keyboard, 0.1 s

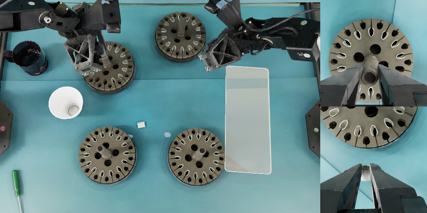R 132 723 354, -42 87 26, 74 16 65, 8. L -125 685 333, 40 91 7, 15 1 -99, 16. Camera 797, 1 96 28, 100 -1 0

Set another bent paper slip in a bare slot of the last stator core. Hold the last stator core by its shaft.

R> a8 r1 s3 i1 q1 j1 x8 L> x16
